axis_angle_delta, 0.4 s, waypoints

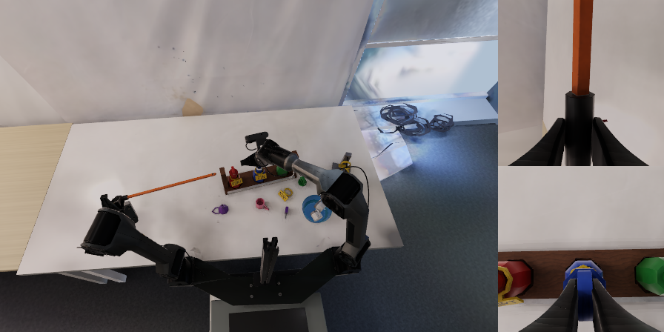R 368 -16 156, 42 9 -90, 20 -98 0, 10. L 250 536 119, 90 8 -43, -43 -10 -90, 20. Camera -183 39 1031, 52 -1 -86, -6 -100 -3

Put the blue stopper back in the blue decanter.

right position: 0.1 -0.1 -0.8; rotation: 0.55 0.14 0.82 0.1; gripper: 0.4
left position: 0.0 0.0 0.0; rotation: 0.20 -0.29 0.94 0.1; gripper: 0.0
